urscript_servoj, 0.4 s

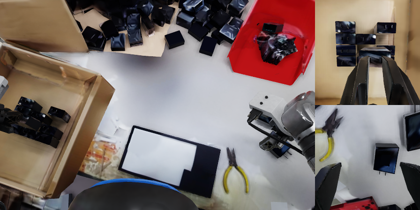R joints -58 -68 56 13 18 56 65, 251 -282 99, -9 5 -99, 75 -65 -10, 71. L joints -30 86 -7 8 -43 71 -44, 262 324 156, 34 -19 -92, -27 -96 10, 14. Camera 91 -8 753, 33 1 -94, 4 -100 0
servoj([-1.0101, -1.1858, 0.9767, 0.2319, 0.3187, 0.9761, 1.1429]) # right
rq_move(33) # right
servoj([-0.5180, 1.4953, -0.1250, 0.1419, -0.7558, 1.2465, -0.7673]) # left
rq_move(210) # left

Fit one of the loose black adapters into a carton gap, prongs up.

servoj([-1.0297, -1.1338, 1.0463, 0.3644, 0.2333, 0.9441, 1.1271]) # right
rq_move(30) # right
servoj([-0.4506, 1.4727, -0.0715, 0.1256, -0.7576, 1.2123, -0.7011]) # left
rq_move(255) # left
